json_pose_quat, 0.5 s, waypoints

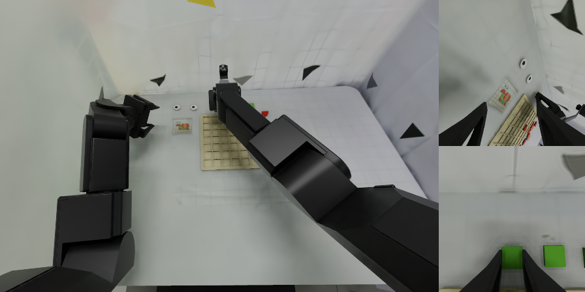R 703 12 19, 54 3 -84, 6 -100 0, 23. L 600 232 80, 60 -36 -71, 62 -36 70, 59. Base. Camera 220 24 555, 50 0 -87, 0 -100 0
{"right": {"position": [0.703, 0.012, 0.019], "rotation": [0.008, -0.960, -0.029, -0.279], "gripper": 0.023}, "left": {"position": [0.600, 0.232, 0.080], "rotation": [0.330, 0.802, 0.462, 0.187], "gripper": 0.059}, "base": [0.000, 0.000, 0.000]}

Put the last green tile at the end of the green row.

{"right": {"position": [0.705, 0.013, 0.022], "gripper": 0.013}, "left": {"position": [0.601, 0.232, 0.080], "rotation": [0.332, 0.800, 0.463, 0.186], "gripper": 0.060}}
